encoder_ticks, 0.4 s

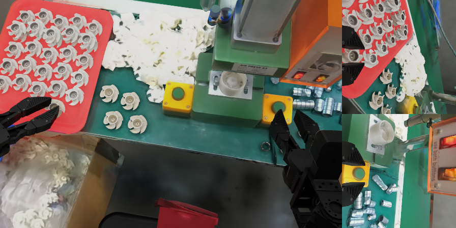R joints 21 -26 4 -154 -51 60 -41, 394 -167 119, 82 12 -56, 14 -99 0, 31. L joints 51 45 31 -113 35 5 -36, 350 365 41, 71 -50 -50, -58 -82 0, 25. Camera 157 41 770, 30 5 -95, 17 -98 0
2287,1754,2099,298,1468,2725,1578,31,2625,2560,2397,766,2450,2105,1634,25

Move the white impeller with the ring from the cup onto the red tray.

2287,1754,2099,298,1468,2725,1578,31,2618,2559,2386,775,2447,2099,1634,0
